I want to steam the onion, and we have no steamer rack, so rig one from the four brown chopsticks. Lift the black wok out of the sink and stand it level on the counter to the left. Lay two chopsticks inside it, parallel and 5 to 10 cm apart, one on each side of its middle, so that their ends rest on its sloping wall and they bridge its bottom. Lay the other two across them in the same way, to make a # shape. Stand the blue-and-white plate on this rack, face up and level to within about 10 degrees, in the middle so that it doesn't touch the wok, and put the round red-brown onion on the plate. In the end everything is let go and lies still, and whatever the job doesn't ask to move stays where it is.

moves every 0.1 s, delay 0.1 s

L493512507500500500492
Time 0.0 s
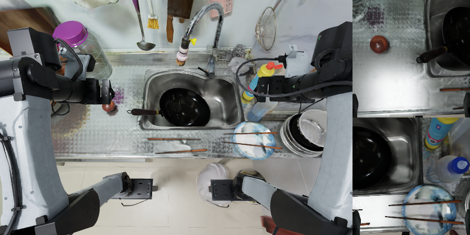C565 R573601317501588548600501496099 L436600319502587549600501496098

L486523513500499500492
L485525514
L485527514498498500500
L484529516498496500500
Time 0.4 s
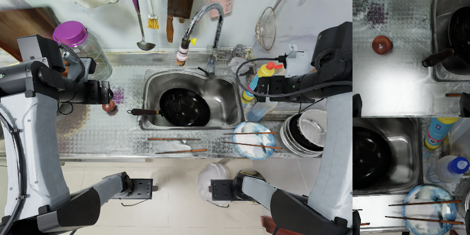C565 R573601317501588548600501496099 L433607323500588548600501498091

L481533517496494499500
L485524511497494499500
L484525512497492500500
L482526514498491500500
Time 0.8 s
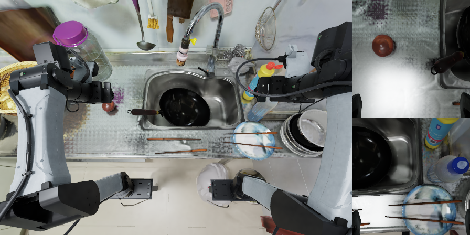C565 R573601317501588548600501496099 L429617328499589545600500502091

L478534516496489500500
L482527510496491500500
L482526510496491500500
L480526513497490500500
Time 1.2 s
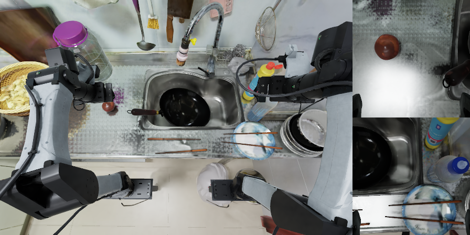C565 R573601317501588548600501496099 L425626334496591541600500509091

L476533516496488500500
L482527509496490500500
L481527509496490500500
L479527513497490500500
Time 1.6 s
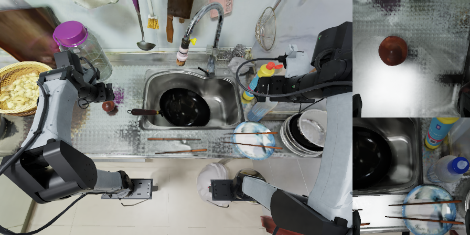C565 R573601317501588548600501496099 L420635338493593537598500518091

L477532515496489499500
L482527510496491499500
L485521508498492500500
L486517508500493501500
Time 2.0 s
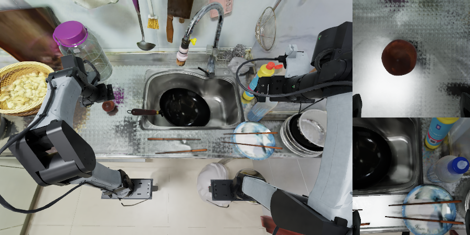C565 R573601317501588548600501496099 L415645343492594532597500525091

L487518506500494501500
L488519503498495500500
L489516502498496500500
L490513503499496500500
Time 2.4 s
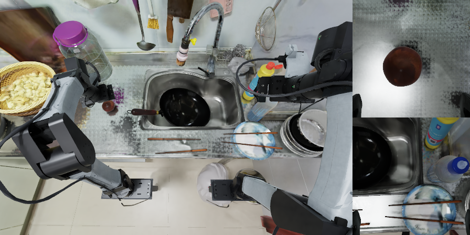C565 R573601317501588548600501496099 L413650345491594532596500529091

L491510503500496501500
L491510502500496501500
L491511501499496501500
L491511501499497500500
